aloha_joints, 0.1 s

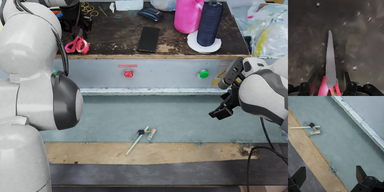R joints 24 -35 -33 -153 7 136 -65, 430 -245 288, 26 36 -90, 80 -60 0, 86. L joints -4 37 10 -60 -6 103 1, 765 280 327, 12 0 -99, 6 -100 0, 49. Camera -2 7 933, 59 0 -80, 0 -100 0
[-0.065, 0.649, 0.169, -1.041, -0.107, 1.796, 0.013, 0.56, 0.413, -0.611, -0.574, -2.672, 0.114, 2.376, -1.130, 0.98]

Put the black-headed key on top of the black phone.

[-0.058, 0.654, 0.170, -0.981, -0.108, 1.744, 0.014, 0.55, 0.454, -0.543, -0.492, -2.701, 0.091, 2.469, -1.086, 0.89]
